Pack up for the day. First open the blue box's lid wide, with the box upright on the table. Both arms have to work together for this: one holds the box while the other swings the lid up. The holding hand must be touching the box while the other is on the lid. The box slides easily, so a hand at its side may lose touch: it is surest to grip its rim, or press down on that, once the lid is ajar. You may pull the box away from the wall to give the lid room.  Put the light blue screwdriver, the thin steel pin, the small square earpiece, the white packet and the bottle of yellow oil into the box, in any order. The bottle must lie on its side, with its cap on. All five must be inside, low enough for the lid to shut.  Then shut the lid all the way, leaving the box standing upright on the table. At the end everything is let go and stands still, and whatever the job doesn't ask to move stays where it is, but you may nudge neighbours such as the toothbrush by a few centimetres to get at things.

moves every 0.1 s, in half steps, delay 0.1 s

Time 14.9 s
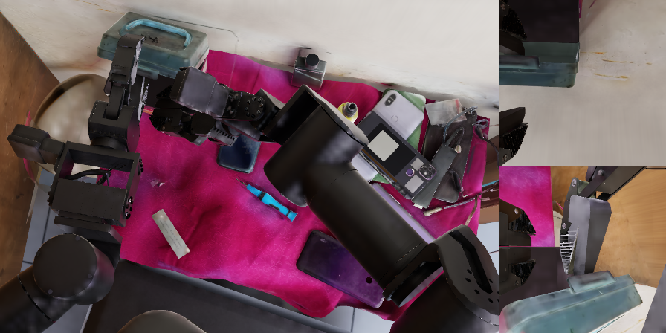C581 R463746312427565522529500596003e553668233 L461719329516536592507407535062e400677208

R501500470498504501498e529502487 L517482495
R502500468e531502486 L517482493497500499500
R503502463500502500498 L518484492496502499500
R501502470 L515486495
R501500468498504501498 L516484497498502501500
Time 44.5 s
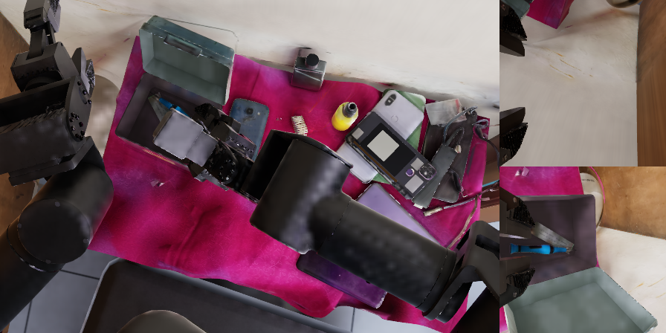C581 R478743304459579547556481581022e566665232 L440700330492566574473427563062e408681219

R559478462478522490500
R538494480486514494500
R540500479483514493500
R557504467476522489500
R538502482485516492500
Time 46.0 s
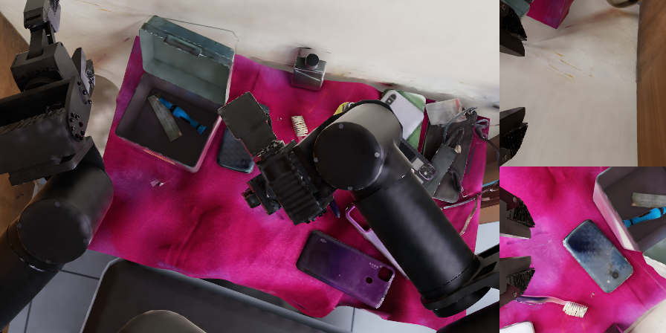C581 R510746281492599511584500555022e565668229 L440700330492566574473427563062e408681219

R528518489489508493500
R524514490492508494500
R518512490492506496500e517480514
R516512491495506497500e524474517
R526512496496504495500
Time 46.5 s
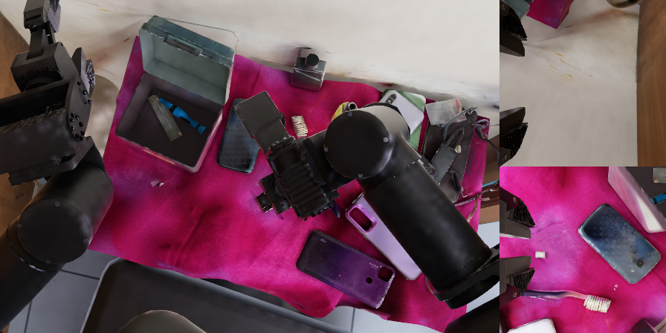C581 R515750279497600504587501549022e567665231 L440700330492566574473427563062e408681219

R521510493494504495500
R517508493494504495500
R515508493495504497500e513478515
R507506496e513480515
R516504505
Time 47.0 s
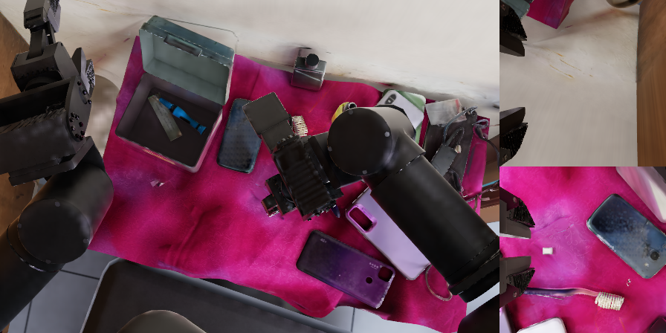C581 R518752277498600499589502546022e569661233 L440700330492566574473427563062e408681219

R507502502
R504500501
R504500501
R504500501
R504500501
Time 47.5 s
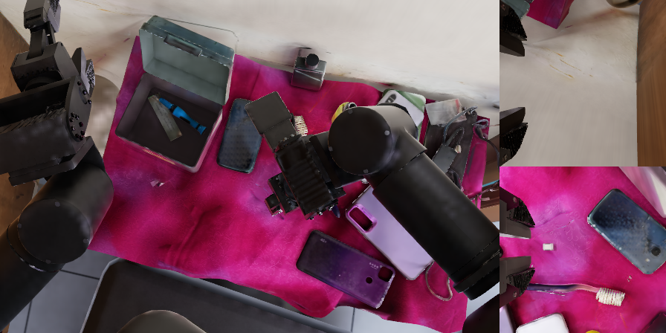C581 R519752277499600500589501546022e570660234 L440700330492566574473427563062e408681219

hold
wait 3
R495518506
R493532511
R486534509499500498500
R490524507
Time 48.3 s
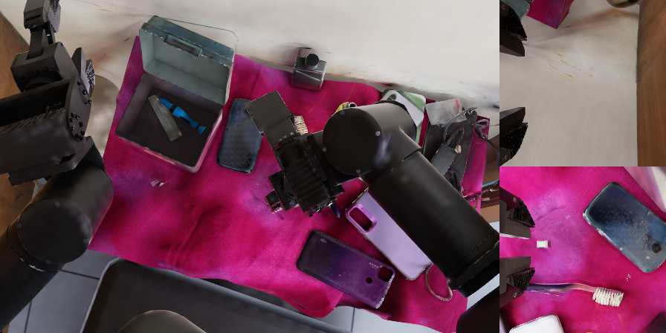C581 R519756278500600500589500545022e568660235 L440700330492566574473427563062e408681219

R491520505e494488514
R495518504e500486515
R499516504
R498512501
R496510501
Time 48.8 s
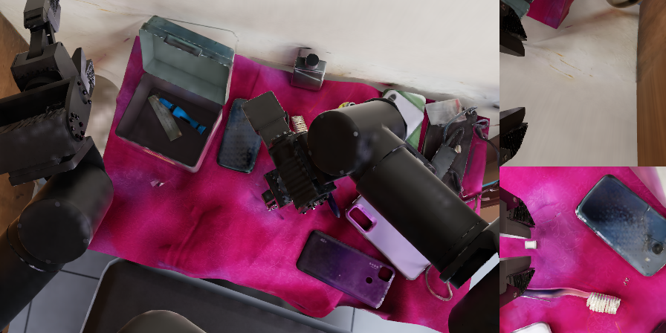C581 R518761280501600500589500545022e566659238 L440700330492566574473427563062e408681219

R496512499
R494514500
R495508497
R496508495
R500500500
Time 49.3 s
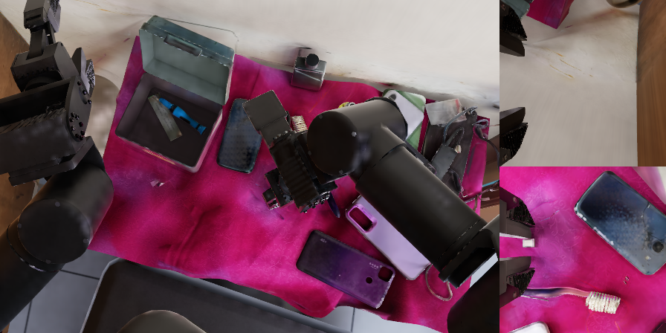C581 R519762280501600500589499545022e565659238 L440700330492566574473427563062e408681219

R500500500
R496496499
R495494497
R496494501
hold
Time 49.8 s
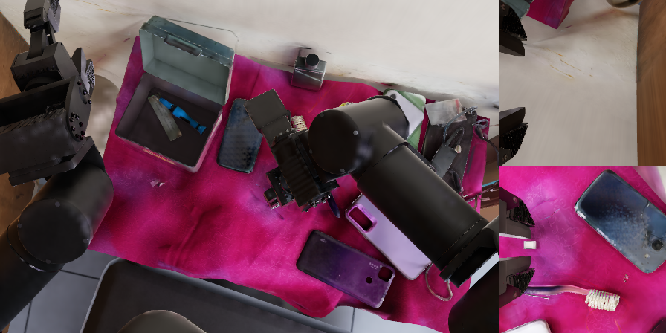C581 R519761280501600500589500545022e565659238 L440700330492566574473427563062e408681219

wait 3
R493500498
R487500498501500502500
R489506497
R491512499
R495510497
R497506497
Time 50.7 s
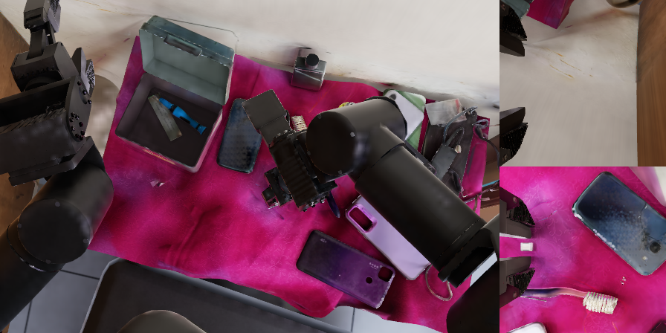C581 R518762281500600500589500545022e565659238 L440700330492566574473427563062e408681219

R495502497
R495502497
R495502497
R497502497
R497502497
R497502499
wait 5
R499500498
R499496498
R499496498500500500478
R501496502502500499478
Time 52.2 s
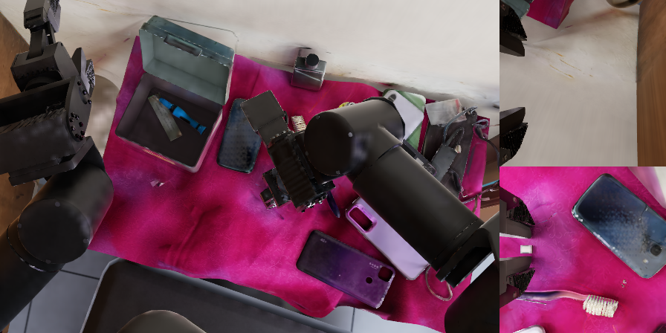C581 R517762280500600500589500545019e565659238 L440700330492566574473427563062e408681219

R503498501502500499484
R504500501500502500492
R504498501500502500492
R504498501500500500492
R503480501
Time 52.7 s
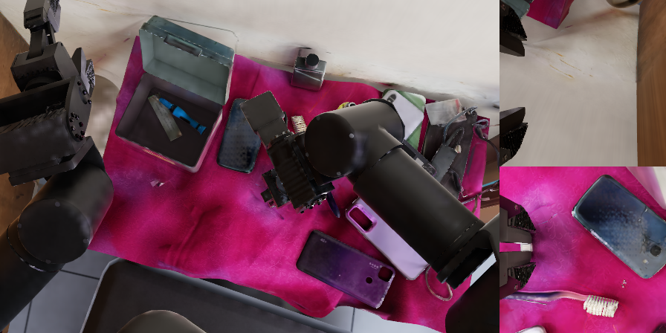C581 R517762280500600500589500545009e565659238 L440700330492566574473427563062e408681219

R501462502
R500454506
R500454506
R501472504
R501488504e508488506
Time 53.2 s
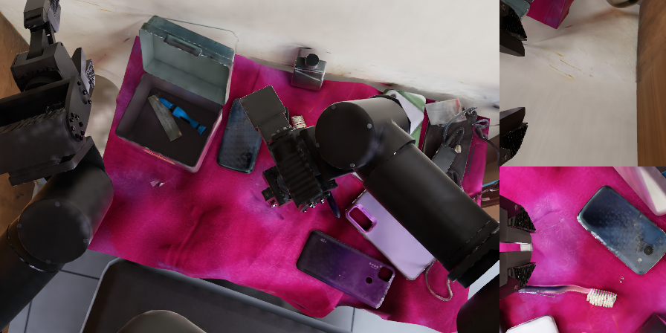C581 R517754280500600500589500545009e568658238 L440700330492566574473427563062e408681219

Re506490506
R503498503
hold
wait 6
R475482514509494508492
R452466528517486515492
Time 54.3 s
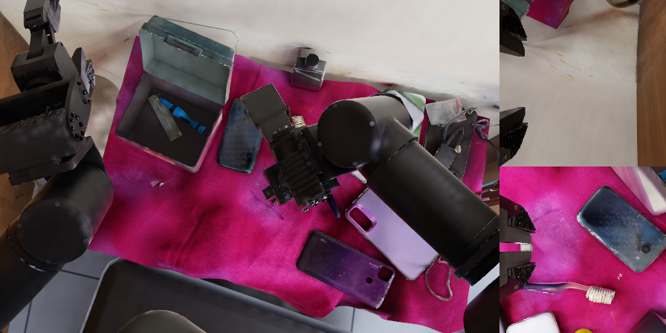C581 R517753281499600501589500546009e569656238 L440700330492566574473427563062e408681219

R436454537523480520492
R432452538526480521492
R432458538526480521492
R434466536524480522492
R457480522515488514492
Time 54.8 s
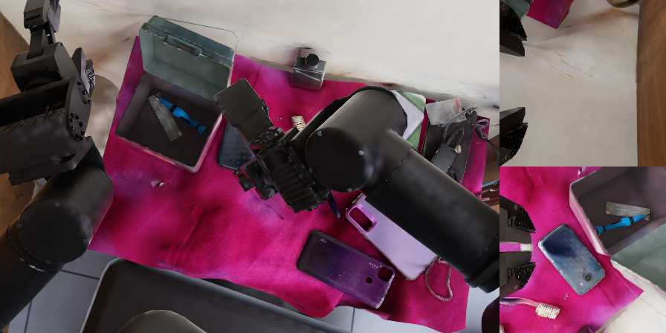C581 R502743290480596520580504560009e573655237 L440700330492566574473427563062e408681219

R459488521515488514492
R447490531522482516492
R459492517514486512492
R457496516514486512492
R450498533522484516492
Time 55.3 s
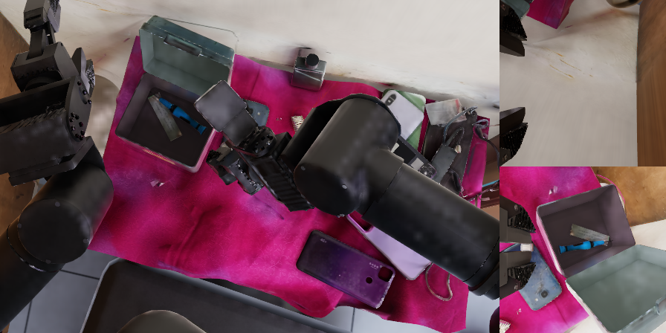C581 R490740296465588530571504571009e575655237 L440700330492566574473427563062e408681219

R461500516512488513492
R461506515512488513492
R447506531520484517492
R459508517512488513492
R466530513506494506492e469526495
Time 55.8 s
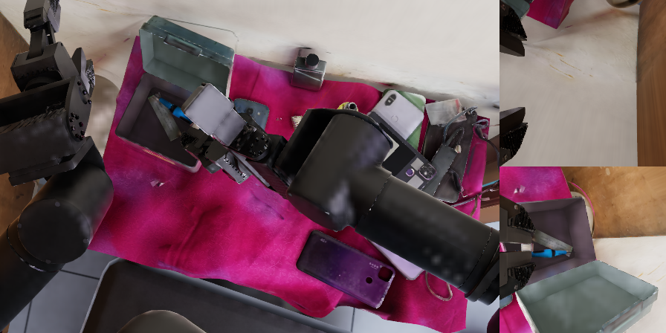C581 R478739303449577538561501580009e573656236 L440700330492566574473427563062e408681219

R465542523505496503492e455530497
R466538513501498504492
R481532514
R487536512
R484534509
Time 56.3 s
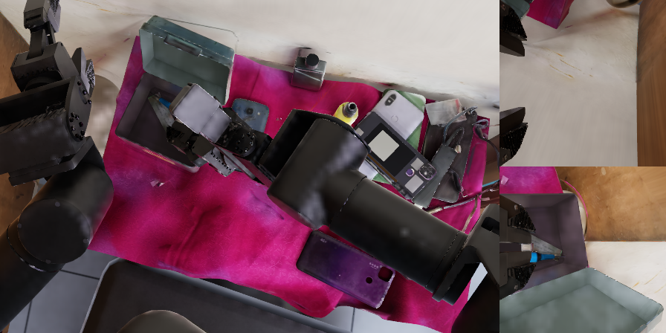C581 R471747308445574539558500581009e566661236 L440700330492566574473427563062e408681219

R488528508
R493520504
R492516502
R490514503
R490514503
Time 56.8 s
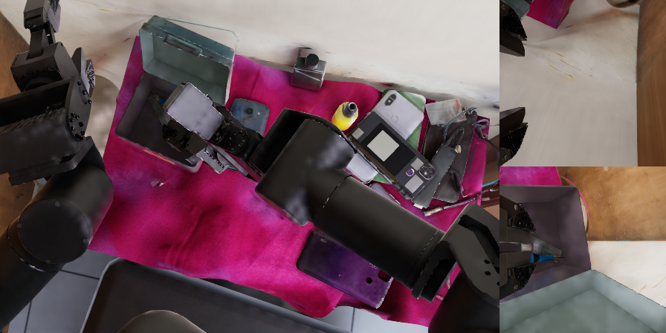C581 R469752310445574539558500581009e560662237 L440700330492566574473427563062e408681219

R493514504
R493516504
R494512502
R496506499500500500514
R497502499500500500508
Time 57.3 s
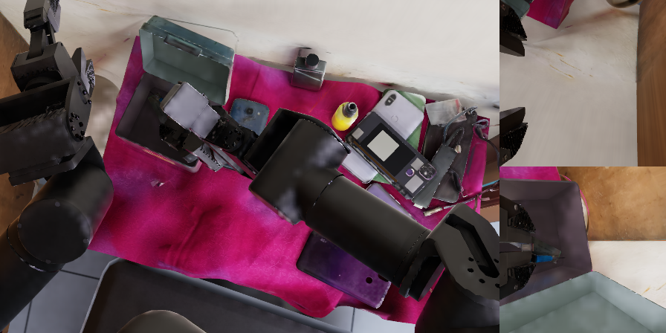C581 R468755311445574539558500581010e557663237 L440700330492566574473427563062e408681219

R496500499500500500506
hold
hold
hold
hold
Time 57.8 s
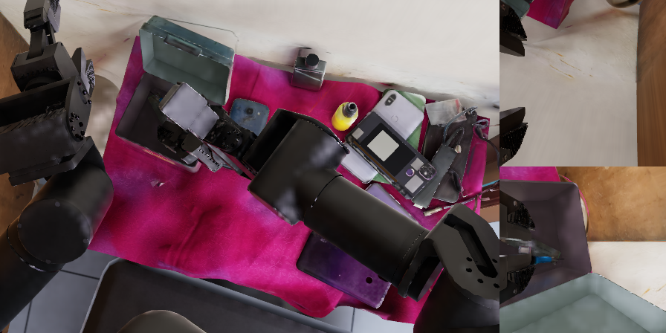C581 R467755310445574539558500581016e558663237 L440700330492566574473427563062e408681219

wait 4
R515472489
R531446478
R552424471499502498500
R560416464497504497500
R566444469492510496500
R566474477489514493500e542498474
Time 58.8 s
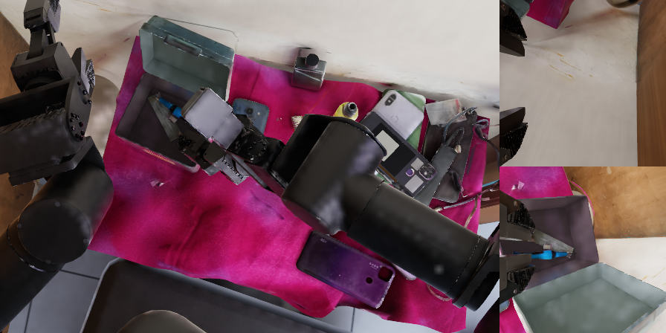C581 R479742304449577539562501579016e572659234 L440700330492566574473427563062e408681219

R568494476489516491500e530504474
R543494482492510494500
R545498484492510494490
R557500480489514493490
R575506478486518490493
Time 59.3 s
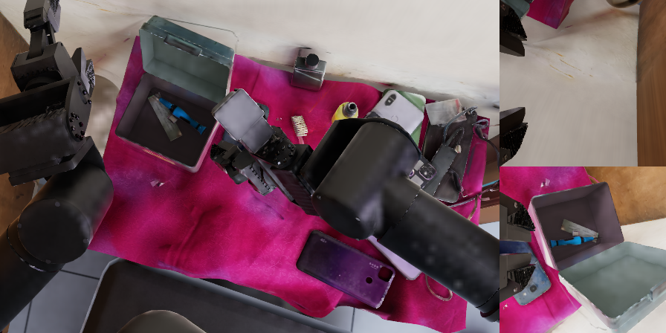C581 R494741298459584537571503571011e580658229 L440700330492566574473427563062e408681219

R548502485490512495500
R546504487492512494500
R559510479489514491500
R572516475486516490500e513510475
R548510487492512494500e507510481
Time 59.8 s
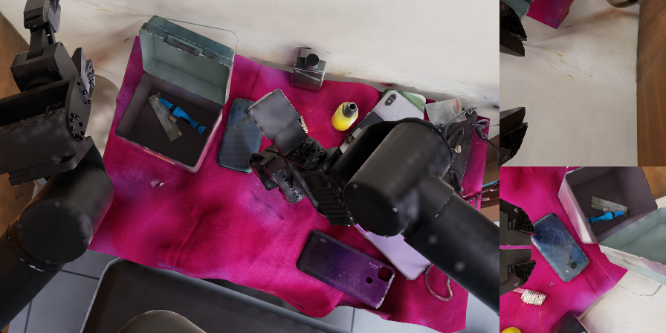C581 R509743293471590532579504561004e584658226 L440700330492566574473427563062e408681219

R546512486492512494500
R559516479489514491500
R574522477486518490500
R552514486490512495500
R550514486491512492500
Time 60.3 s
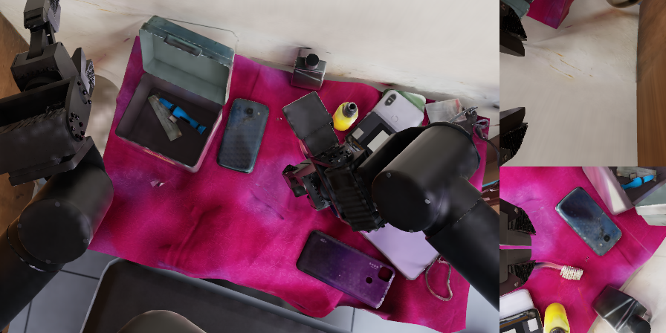C581 R523747289481594527586503550004e586659222 L440700330492566574473427563062e408681219

R553514483489514493500e504506486
R557518482489514493500
R548514485492512494500
R531508490494506495500
R527506492495506497500
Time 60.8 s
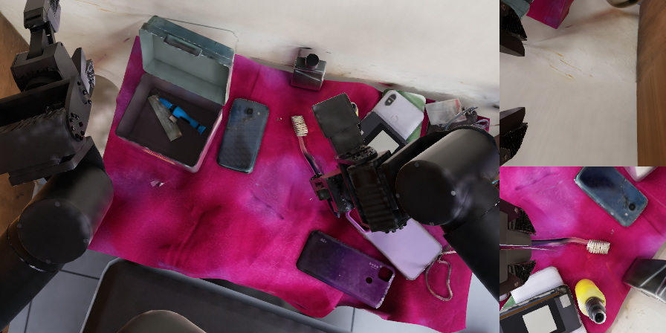C581 R534750285489597521591502541004e587660219 L440700330492566574473427563062e408681219

R525506492495506497500
R525506494496506495500
R518506492497504497500
R515504493497504499500
R517504493
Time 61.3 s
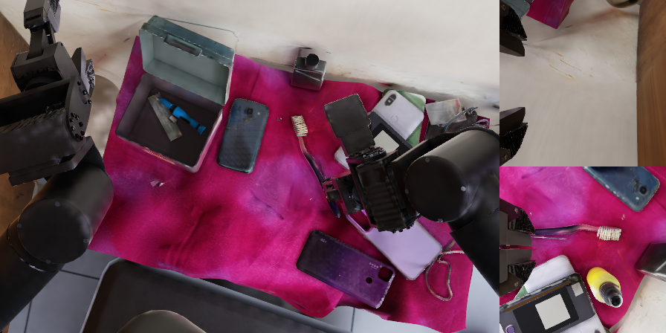C581 R539751284492598518593501538004e588660219 L440700330492566574473427563062e408681219

R519506494497504497500
R517504495497504497500e506490505
R508502498e506490506
R507500502
R504500501
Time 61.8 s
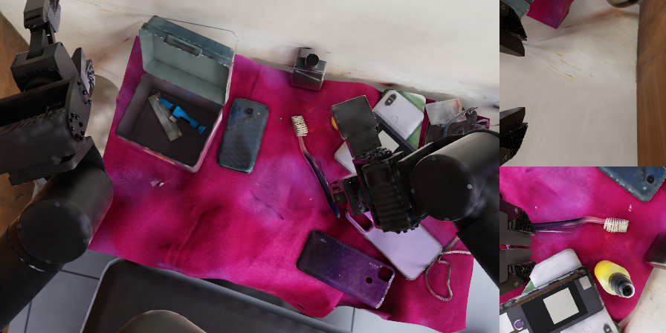C581 R542752283494598517593500536004e589659219 L440700330492566574473427563062e408681219

hold
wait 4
R499516498
R501532497498500501500
R497538497
R492536502
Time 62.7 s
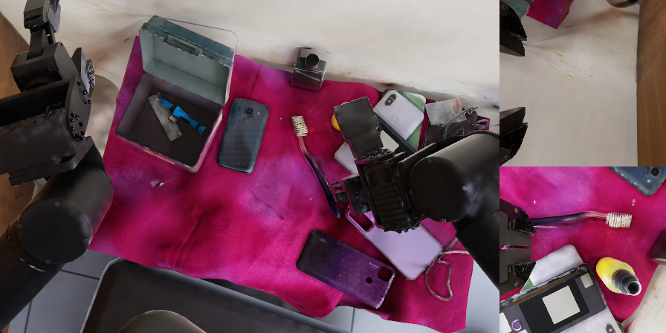C581 R543756283494598516594500535004e589659219 L440700330492566574473427563062e408681219

R490526503
R490518501
R483510505
R474506510
R468502512501500502509
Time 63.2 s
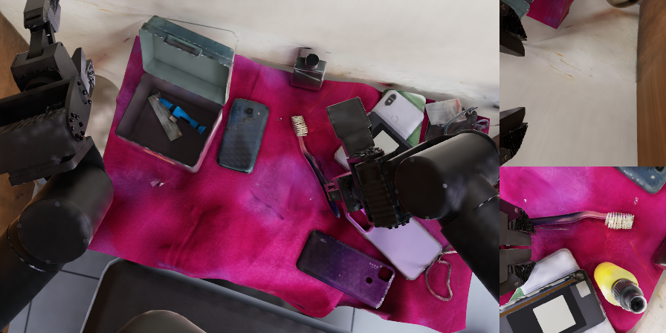C581 R540761284494599516594500535004e585660221 L440700330492566574473427563062e408681219

R469500514501500502509
R480500509500500500507
R482498508
R482500508
R478498509
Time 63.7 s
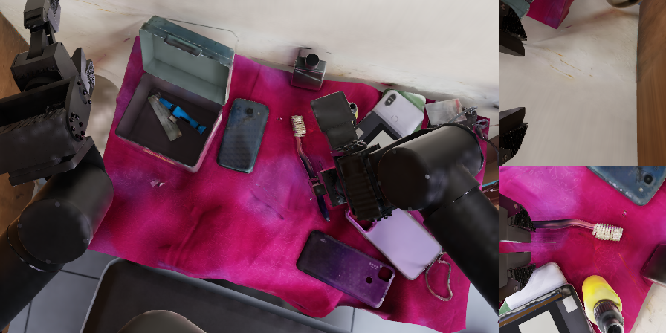C581 R535761286494599516594500535011e581662224 L440700330492566574473427563062e408681219

R485498507
R490500503
R490500503
R492500501
R496498499
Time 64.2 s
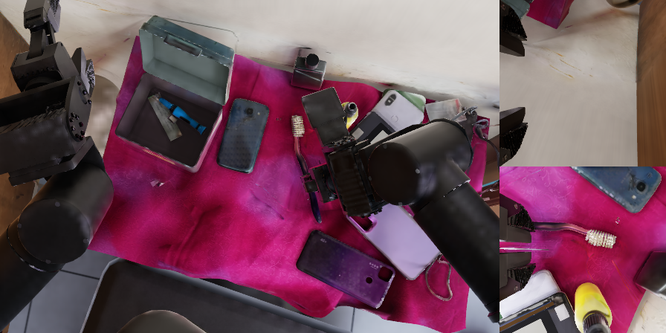C581 R532761287494599516594500535012e579662225 L440700330492566574473427563062e408681219

R504500499
R510500497
R510500499
hold
hold
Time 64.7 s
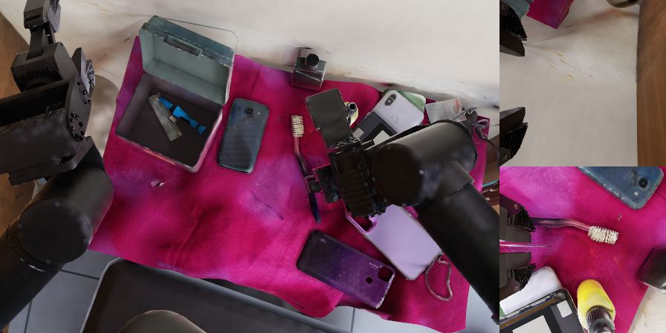C581 R534761287494599516594500535012e580662225 L440700330492566574473427563062e408681219

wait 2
R497502499
R499506496
R499508496
R499510496
R499508498
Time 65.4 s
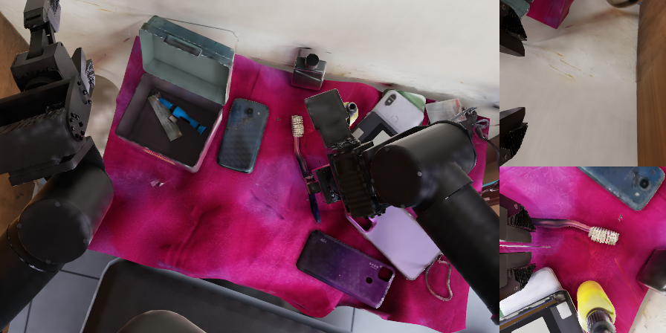C581 R533762287494599516594500535012e580662225 L440700330492566574473427563062e408681219

R499506498
R499504498
R499504498
R499504498
R499504498
R499504498
R499504498
R499504498
R499504498
R499504498
R499504498
R499504498
hold
R499502498
R499502498500498500488
R499502498500498500488
R502502499500500500493
